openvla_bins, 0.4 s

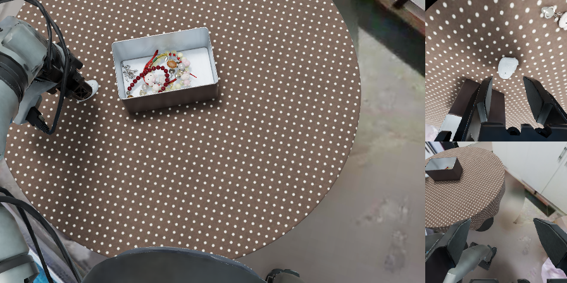R 288 124 511, -23 -63 74, 97 -18 15, 82. L -206 -89 724, 12 14 98, -69 -70 19, 40. Camera 718, 0 -25 -97

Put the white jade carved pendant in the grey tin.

128 128 128 128 128 128 255 127 131 144 128 129 134 125
